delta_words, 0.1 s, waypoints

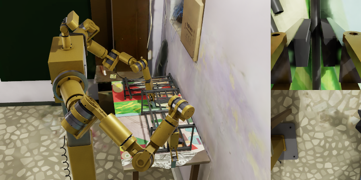R 181 1158 1060, 2 100 2, 11 2 -99, 91. L 147 1408 1850, 23 97 -5, -17 -1 -98, 11. Camera 1426, 0 56 83, 100 0 0

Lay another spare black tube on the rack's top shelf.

R right 0 L right 1 up 2 tipaway 0 close 11
